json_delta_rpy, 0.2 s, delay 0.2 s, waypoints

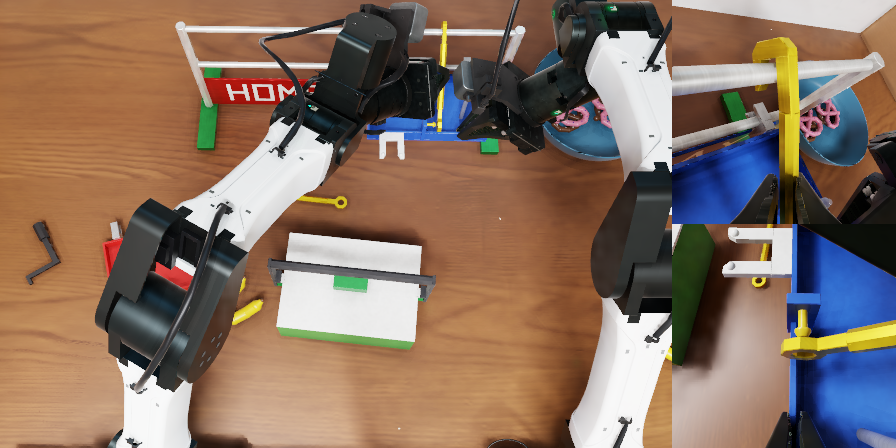R 430 -133 131, -5 68 -73, 100 -1 -9, 3. L 485 -92 179, 53 -71 -47, -41 -70 59, 7. Camera 28 32 901, 33 1 -94, 1 -100 -1

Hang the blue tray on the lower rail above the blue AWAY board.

{"right": {"position": {"x": -0.1, "y": 0.1, "z": 0.1}, "rotation": {"roll": -0.1, "pitch": -0.5, "yaw": -0.4}, "grip": 0.00}, "left": {"position": {"x": -0.7, "y": 2.9, "z": -0.5}, "rotation": {"roll": -0.1, "pitch": 0.6, "yaw": 0.3}, "grip": 0.00}}
